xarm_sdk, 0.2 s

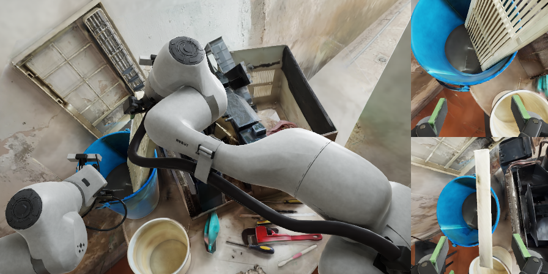R 529 203 509, 28 45 -85, 25 -88 -39, 91. L 351 353 383, 46 0 -89, -4 -100 -2, 91. Camera 0 3 1140, 57 5 -82, -4 -100 -9
right.set_servo_cartesian([528.8, 202.9, 508.5, -155.0, -20.9, 6.2])
right.set_gripper_position(850)
left.set_servo_cartesian([350.6, 353.1, 382.8, -179.0, -27.4, -2.6])
left.set_gripper_position(850)

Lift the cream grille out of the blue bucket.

right.set_servo_cartesian([530.4, 204.3, 500.9, -155.4, -20.9, 6.4])
right.set_gripper_position(698)
